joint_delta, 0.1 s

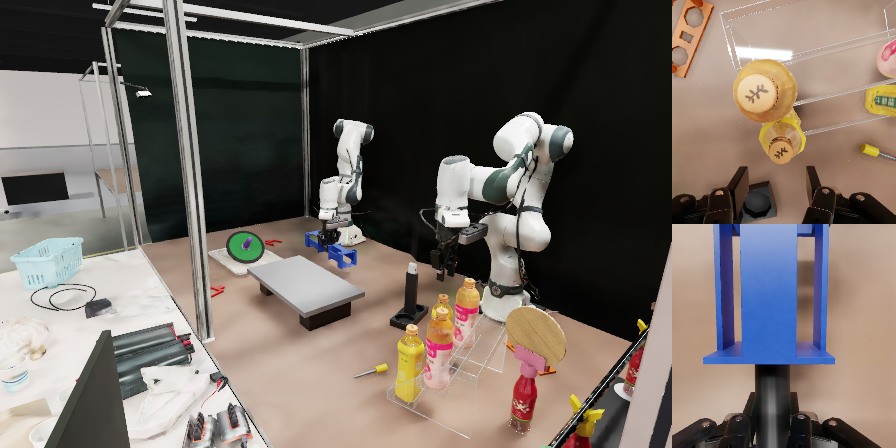R joints -5 -15 54 -161 25 150 -62, 267 -269 95, 0 0 -100, 100 -6 0, 27. L joints -2 -26 5 -143 3 117 -94, 404 558 286, 0 0 -100, 99 10 0, 52. Camera 1284 1222 755, -56 -78 -28, -82 58 0

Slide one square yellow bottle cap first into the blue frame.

R515477487493521488475473 L500500500500500500500501
